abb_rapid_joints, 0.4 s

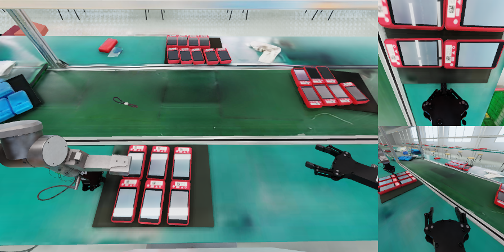R joints 5 107 -72 -104 70 -51 24, 298 -361 104, 64 66 -39, 71 -70 0, 70. L joints 69 99 -36 -128 -12 41 -47, 257 303 11, 2 -4 -100, -100 -1 -2, 0. Camera 103 21 560, 56 -1 -83, -1 -100 1
T_ROB_R: MoveAbsJ [5.2,107.3,-71.9,-103.6,70.0,-51.0,24.0], vmax, fine, tool0;
T_ROB_R: g_MoveTo 69.8;
T_ROB_L: MoveAbsJ [69.0,99.2,-35.7,-127.5,-11.6,40.6,-47.3], vmax, fine, tool0;
T_ROB_L: g_MoveTo 0.0;

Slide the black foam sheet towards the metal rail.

T_ROB_L: MoveAbsJ [70.0,100.2,-35.8,-129.1,-13.3,40.9,-46.1], vmax, fine, tool0;
